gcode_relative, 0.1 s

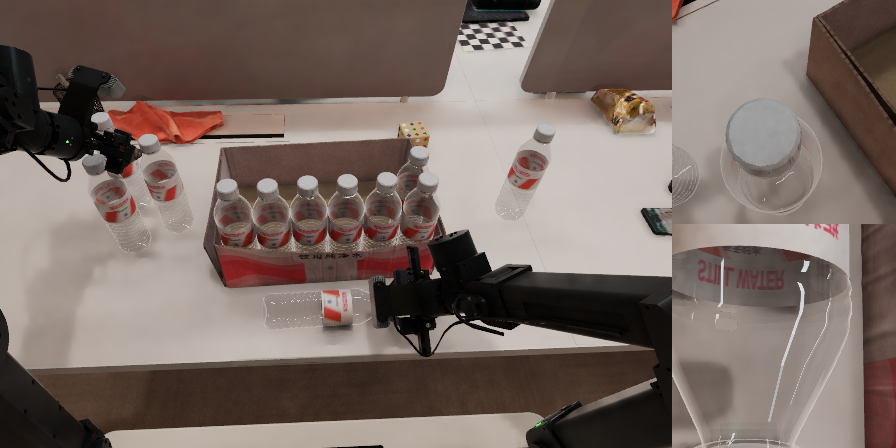R 265 -109 30, 35 56 -75, 89 5 45, 33. L 438 312 243, 62 -32 -72, -45 -89 1, 54. Camera -119 8 714, 64 -4 -77, -5 -100 1

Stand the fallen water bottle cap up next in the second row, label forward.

T1 G91 G1 X1.9 Y2.0 Z5.8 A0.7 B-0.6 C0.5 S26.9
T2 G91 G1 X0.0 Y0.0 Z0.0 A0.0 B0.0 C0.0 S54.7
